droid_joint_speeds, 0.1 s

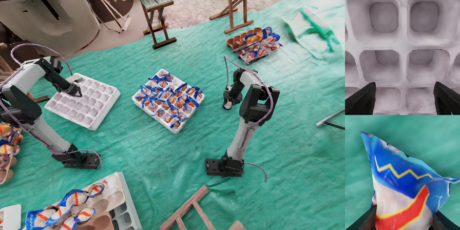R joints -10 133 103 -70 1 -6, 390 -472 27, -18 1 -98, -7 -100 0, 44. L joints 17 119 100 -71 0 37, 385 512 109, 1 0 -100, -35 -94 0, 58. Camera -20 -137 788, 38 4 -92, 5 -100 -2

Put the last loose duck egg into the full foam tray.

[0.20, -0.52, -0.12, 0.01, 0.13, 0.05, 0.57, -0.01, 0.09, -0.33, 0.39, 0.00, -0.01, 0.35]
